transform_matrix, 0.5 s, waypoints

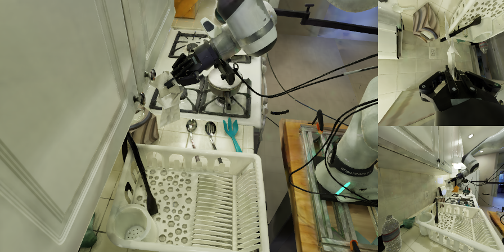R 596 -50 338, 78 38 -50, -41 91 5, 14. Camera 447 557 852, 9 -65 -75, -99 -14 0
matrix: -0.478 -0.408 0.777 0.596 -0.165 0.911 0.377 -0.050 -0.863 0.052 -0.503 0.338; gripper: 0.014

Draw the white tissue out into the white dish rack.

matrix: -0.491 -0.401 0.774 0.599 -0.159 0.914 0.373 -0.053 -0.857 0.060 -0.512 0.338; gripper: 0.000
